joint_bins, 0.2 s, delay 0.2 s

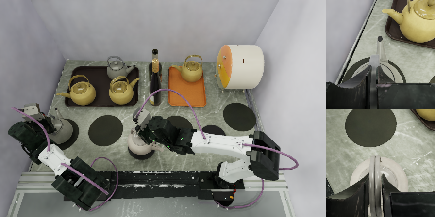R joints 69 80 50 2 9 5, 173 74 165, 47 76 -45, 85 -52 0, 14. L joints 54 52 22 10 38 11, 241 483 153, 92 27 -27, 29 -96 2, 5. Camera -171 -6 925, 52 -3 -85, -1 -100 3

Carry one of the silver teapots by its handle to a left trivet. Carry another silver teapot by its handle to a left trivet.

128 128 128 130 128 127 147 128 128 129 127 128 129 129
